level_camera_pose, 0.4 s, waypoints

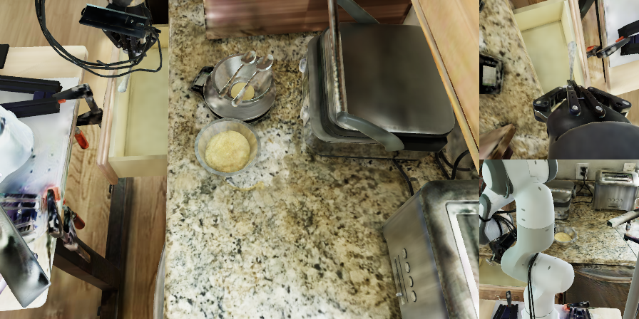R -253 738 666, -10 98 -14, -97 -7 23, 7. Camera 755, 1 89 46, 100 -1 0
R437685417490598486403493523007

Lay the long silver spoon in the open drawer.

R434709424492599488401494514000
